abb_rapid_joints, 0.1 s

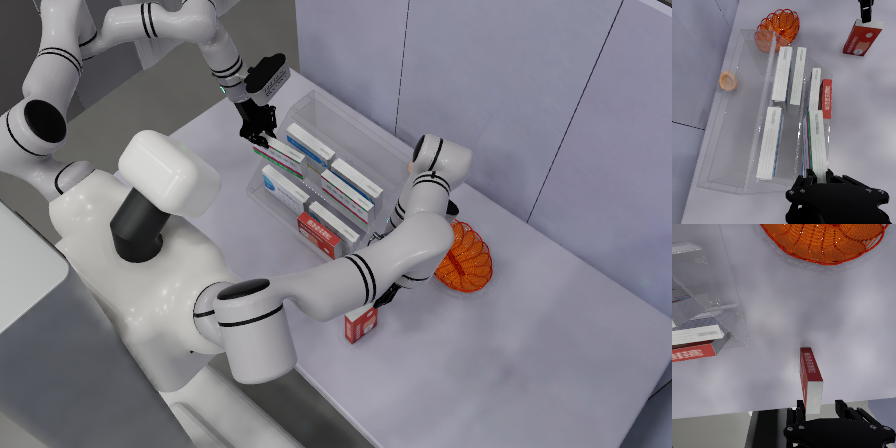R joints 67 90 -129 -43 90 101 36, 284 -195 144, -42 5 -91, -16 -99 2, 44. L joints -54 -69 121 83 94 78 223, 393 169 200, 13 -25 -96, -99 -10 -11, 16. Camera -189 -528 1315, 40 35 -85, 65 -76 -1
T_ROB_R: MoveAbsJ [67.1,90.3,-128.7,-42.7,90.0,101.4,36.0], vmax, fine, tool0;
T_ROB_R: g_MoveTo 44.0;
T_ROB_L: MoveAbsJ [-54.0,-69.4,120.8,82.8,93.9,78.3,223.0], vmax, fine, tool0;
T_ROB_L: g_MoveTo 16.2;

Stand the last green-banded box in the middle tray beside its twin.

T_ROB_R: g_MoveTo 45.1;
T_ROB_L: MoveAbsJ [-57.4,-73.8,121.9,72.7,93.9,77.4,233.1], vmax, fine, tool0;
T_ROB_L: g_MoveTo 9.7;
